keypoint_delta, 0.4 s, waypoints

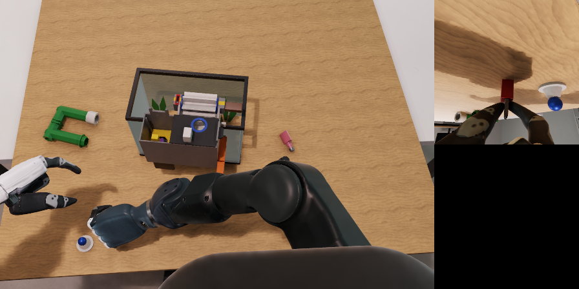R -234 845 242, -50 72 48, -69 1 -72, 2, tips 11 102 171, 12 129 179, -3 97 122, -22 100 124, -41 101 123. L -243 649 250, 67 75 4, -2 -4 100, 44, tips -10 91 176, -11 150 186, 4 98 123, 23 100 124, 41 103 123. Camera 886, 0 89 45, 100 0 0

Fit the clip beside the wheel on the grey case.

R499467498498501497504500503l500500500 L500500500500500505500500496t500500500i500500500l500500500
